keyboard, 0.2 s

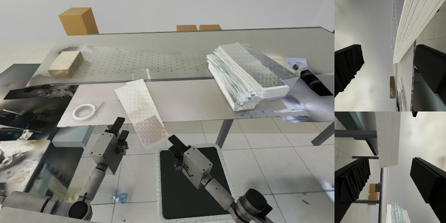R 15 527 334, -61 0 79, -1 -100 -1, 60. L -185 494 394, 21 0 98, 0 100 1, 71. Base. Head 8 46. Camera 550, -1 72 70, 100 2 0

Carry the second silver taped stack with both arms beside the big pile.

R> a2 w1 x1 L> d9 f3 s10 e2
